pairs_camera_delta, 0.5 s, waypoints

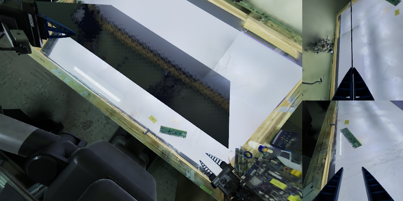R 253 274 618, -56 -51 65, 64 -77 -5, 41. L -255 -215 418, 87 -1 50, -37 64 67, 2. Camera 714, -11 -2 -99

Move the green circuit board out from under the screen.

R: position x=+0 y=+0 z=+0 grip=-1 | L: position x=+2 y=+1 z=-5 rotation rx=+0.3 ry=+0.8 rz=+0.3 grip=-2
